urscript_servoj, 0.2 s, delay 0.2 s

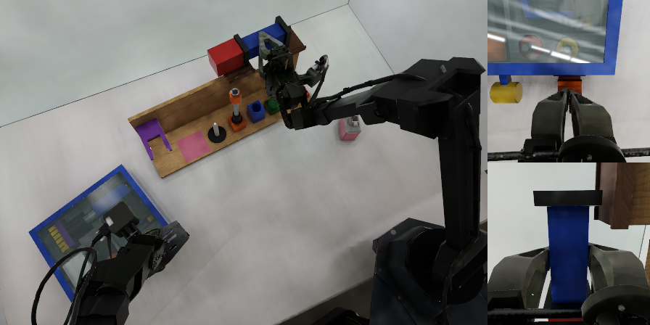R joints 5 39 23 20 -65 81, 585 -287 174, 98 -20 2, 2 1 -100, 37. L joints -30 15 41 10 27 -49, 296 147 58, 15 2 -99, 18 -98 1, 0. Camera 153 15 763, 31 -17 -94, -51 -86 -1
servoj([0.0887, 0.6784, 0.3968, 0.3437, -1.1425, 1.4181]) # right
rq_move(116) # right
servoj([-0.5178, 0.2560, 0.7175, 0.1694, 0.4760, -0.8498]) # left
rq_move(255) # left

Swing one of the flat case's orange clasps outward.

servoj([0.0844, 0.6990, 0.3932, 0.3434, -1.1414, 1.4258]) # right
rq_move(255) # right
servoj([-0.5306, 0.2675, 0.7205, 0.1729, 0.4725, -0.8570]) # left
